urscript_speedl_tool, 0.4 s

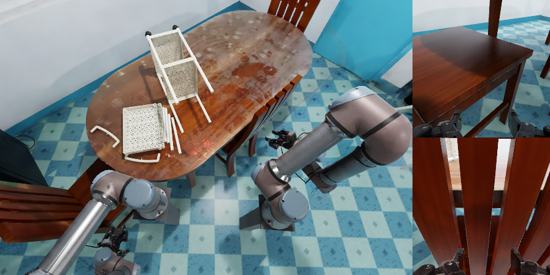R 410 1061 573, -59 50 63, 73 1 68, 64. L -519 1340 67, -10 59 80, 99 -3 14, 63. Camera 1021, 1 89 46, 100 -2 0

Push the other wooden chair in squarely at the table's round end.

speedl(in_tool([0.000, 0.000, 0.000, 0.00, 0.00, 0.00]), a=5) # right
rq_move(71) # right
speedl(in_tool([-0.012, -0.026, -0.046, -0.01, 0.03, -0.02]), a=5) # left
rq_move(72) # left
